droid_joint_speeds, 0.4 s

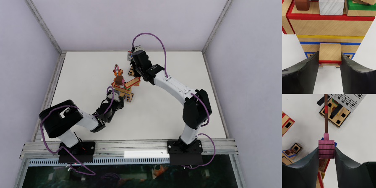R joints 37 101 86 -24 15 11, 408 -39 204, 76 25 -60, 33 -94 2, 24. L joints -53 96 18 72 -32 -3, 294 60 100, 93 -35 -9, -35 -94 0, 31. Camera -154 -36 928, 48 -3 -88, -2 -100 2

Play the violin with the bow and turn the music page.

[0.04, -0.21, -0.27, 0.13, -0.10, -0.10, 0.77, 0.00, 0.00, 0.00, 0.00, 0.00, 0.00, 1.00]
